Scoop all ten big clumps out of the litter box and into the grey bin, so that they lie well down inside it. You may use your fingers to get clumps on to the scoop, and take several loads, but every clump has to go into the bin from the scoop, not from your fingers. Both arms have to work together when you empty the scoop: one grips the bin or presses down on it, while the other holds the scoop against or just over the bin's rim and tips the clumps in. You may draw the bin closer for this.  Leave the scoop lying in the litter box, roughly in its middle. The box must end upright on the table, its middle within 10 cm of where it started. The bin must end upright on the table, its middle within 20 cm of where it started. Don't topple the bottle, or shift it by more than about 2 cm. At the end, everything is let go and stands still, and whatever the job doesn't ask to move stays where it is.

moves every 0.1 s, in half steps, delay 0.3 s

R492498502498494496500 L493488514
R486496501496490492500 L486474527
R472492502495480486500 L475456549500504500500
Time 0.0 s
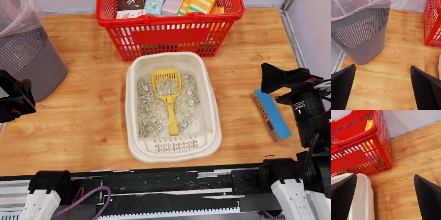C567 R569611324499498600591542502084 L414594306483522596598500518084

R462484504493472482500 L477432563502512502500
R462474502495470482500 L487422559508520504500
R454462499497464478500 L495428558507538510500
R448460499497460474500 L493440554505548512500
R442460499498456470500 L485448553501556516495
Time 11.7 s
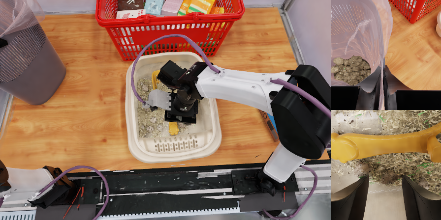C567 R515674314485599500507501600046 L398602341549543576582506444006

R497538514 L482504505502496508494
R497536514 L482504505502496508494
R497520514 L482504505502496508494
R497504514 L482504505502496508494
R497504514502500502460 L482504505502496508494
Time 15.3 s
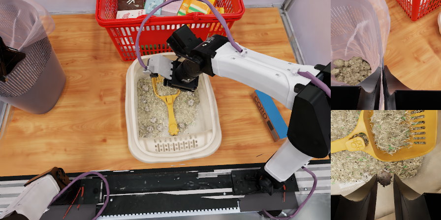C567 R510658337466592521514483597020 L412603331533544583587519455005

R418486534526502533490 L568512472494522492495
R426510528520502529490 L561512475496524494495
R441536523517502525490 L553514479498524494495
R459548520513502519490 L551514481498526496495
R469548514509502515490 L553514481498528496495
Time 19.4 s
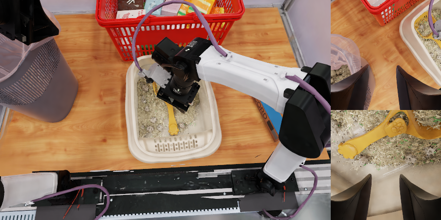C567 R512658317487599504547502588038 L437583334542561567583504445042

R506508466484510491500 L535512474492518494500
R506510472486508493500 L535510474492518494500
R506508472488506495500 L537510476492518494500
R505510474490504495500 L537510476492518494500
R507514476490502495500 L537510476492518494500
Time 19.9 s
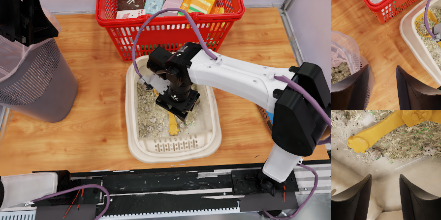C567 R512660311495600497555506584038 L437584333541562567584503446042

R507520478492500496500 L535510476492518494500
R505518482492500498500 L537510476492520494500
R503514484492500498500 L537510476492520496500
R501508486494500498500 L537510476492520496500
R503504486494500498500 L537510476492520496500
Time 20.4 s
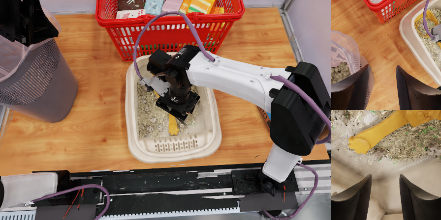C567 R513662310496600495556506583038 L437584333541562567584503446042

R503502484494500498500 L535512476492518496500
R505502484494500498500 L535512478492520496500
R505502484494500498500 L535512478492520496500
R505502484494500498500 L537512476492520494500
R505502484494500498500 L537512476492520494500
R505502484494500498500 L537512476492520494500
R505500484494500498500 L539512476492520494500
R503500486494500498500 L539512476492520494500
R505500486494500498500 L539512476492520494500
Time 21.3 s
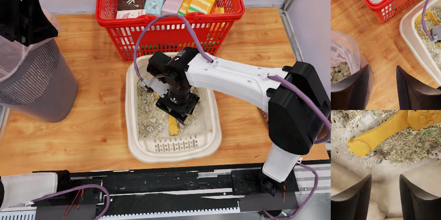C567 R513663310496600495556507583038 L437583333540562567584503446042

R505500486494500498500 L537512476492520494500
R505500486 L537512476492520494500
R505500486 L537512476492520494500
R505500488 L539512476492520494500
R505500488 L539512476492520494500
R505500490 L535512478492518494500
R506500492 L533512480494518494500
R506500492 L533512480494518494500
R504500492 L533512480494518494500
R506500494 L533512480494518494500
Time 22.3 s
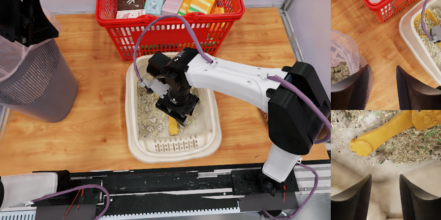C567 R512663309495600494556508583038 L437583333541562567584503446042

R506500494 L533512480494518494500
R506500494 L529510482494516496500
R506500494 L519504485496512498500
R506500494 L511500489498508500500
R506500494 L504500492
R504500496 L502498494
L502496496
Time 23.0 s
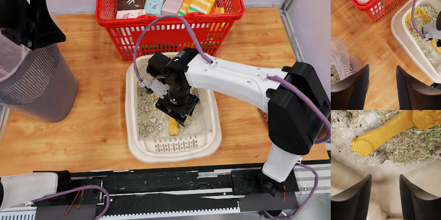C567 R512663309495600493556508583038 L441585331547563562581499441042

L502496496
L502496498
L502496498
L502496498
R498512498498500502500 L502496498
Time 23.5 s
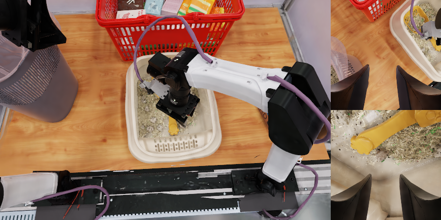C567 R513663308496600492556509583038 L441585330547564561580498440042

R496524496494500504500 L502496498
R494546494490500507500 L502496498
R490560495489500509500 L502496498
R486550503493500512500 L502496498
R483544511499500512500 L502496500
R481538517503500514500 L500496500
R485534519503500512500 L500494500
R489532519503500510500 L500494500
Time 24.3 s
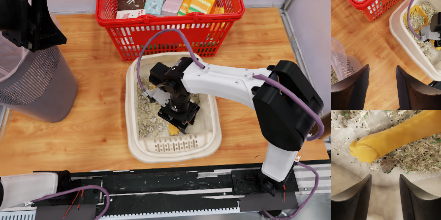C567 R514672303497599483556515581038 L441586330547564561580498439042

R491528520504500508500 L500494500
R491528520506500508500 L500496502
R491528520506500508500 L500496502
R491528520506500508500
R491516520506500508500
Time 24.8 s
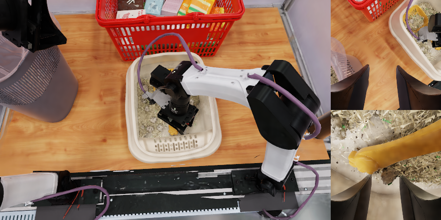C567 R513675303495598483556517581038 L441585330548564561579499439042

R491502520506498508500
R491502520506498508462
R491502520506500508462
R491502520506500506476
R491502520506500506490
R491502520506500506490
R491502520506500506490
R491502520506500506490
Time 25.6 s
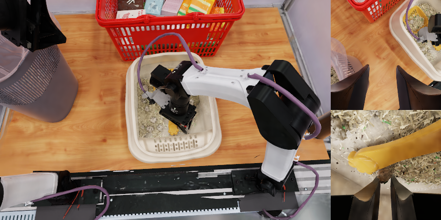C567 R513675303495598483556517581012 L441585330548563561579499439042

R491502520506500506490
R491502518506498506490
R491502518506498506490
R493502518506498504490
R491502518506498504490
R491502518506498504490
R491502518506498504490
R493502518506500504490
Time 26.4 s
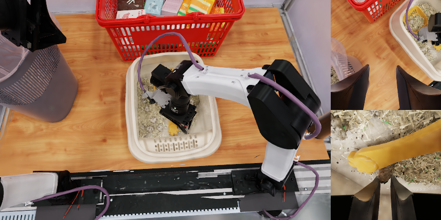C567 R513675304494598482556518581012 L441585330548563561579499439042

R493502518506500504490
R491502518506500504490
R493502516508498504490
R491504516508498504490
R493504516508498502490
R493504516508498502490
R493502516508498502490
R493502516508498502490
R493504516506498502490
R493502516508498502490
R493502516508498502490
R493502516508498502490
R493502516508498502490
R493502516508498502490
R493502516506500504490
R491502514506500504490
R491486514506500504490
R491470514506500504490
R491434514506500504490
R491398514506500504490
R497374510506498502490
R512364501504496500490
R524390507510490501490
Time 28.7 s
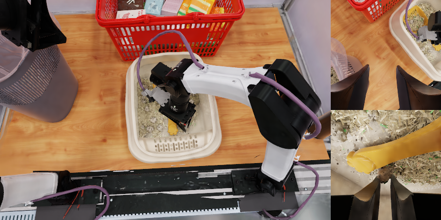C567 R511673306492599485555517582011 L441585330548563561579499439042

R527418518516484501490
R528448534524476503490
R523462549530472508490
R517468561535470512490
R512472567541468516490
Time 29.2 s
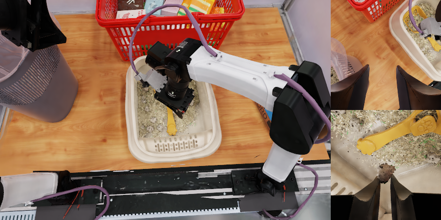C567 R509658312487599494550512586011 L441585330548563561579499439042

R510478565541468516490
R506480566543466516490
R502480570543466516500
R498480572545466517500
R490480576545466519500
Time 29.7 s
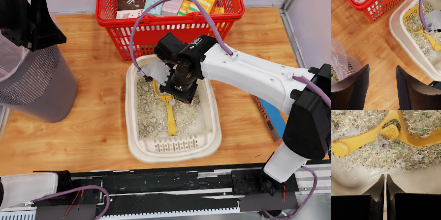C567 R511656323480597511534496594000 L441585330548563561579499439042

R500500500500500500500
R500500500500500500500
R503498486494504498500
R502496492
R501494490
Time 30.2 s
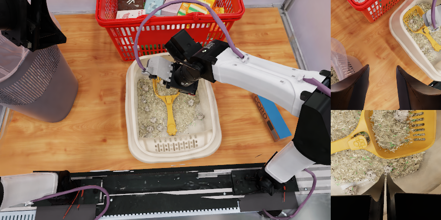C567 R511657334471592525521481596000 L441585330548563561579499439042

R501494490
R507494480494496496514
R514494471491492489511
R529492450485484479522
R542492432480476471511
R551486419476470465520
R553482411474466463512
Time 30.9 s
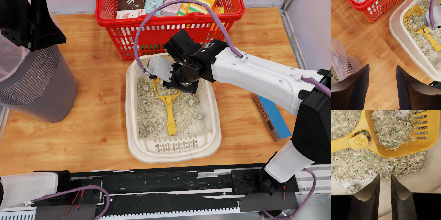C567 R512657333472593524521482596013 L441585330548563561579499439042

R553480413474468463516
R553480419476470465508
R546478430478476469506
R537488446483482475500
R530496458487488481500
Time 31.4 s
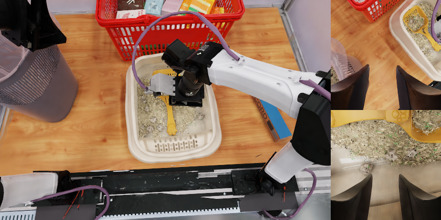C567 R519658322488599509502491600039 L441585330548563561579499439042

R524504465489490485500
R524508465489492487500
R524510465489494487500
R522514465489494487500
R518516469491496489500
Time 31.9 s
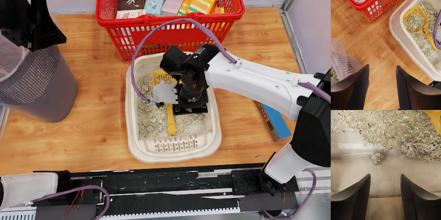C567 R523658317496600503493496600042 L441585330548563561579499439042

R516520471491496489500
R513518475492498492500
R511512477492498492500
R511506477492498494500
R511502477492498494500
